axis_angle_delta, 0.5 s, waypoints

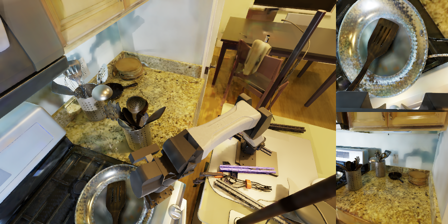R 326 398 143, 41 17 -90, -50 -78 -38, 25. Camera 242 491 704, 22 -63 -75, -94 -33 0

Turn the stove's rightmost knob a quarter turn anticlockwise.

position: -6.3 -2.8 -1.1; rotation: -0.66 -0.10 0.75 25.7; gripper: 3.0
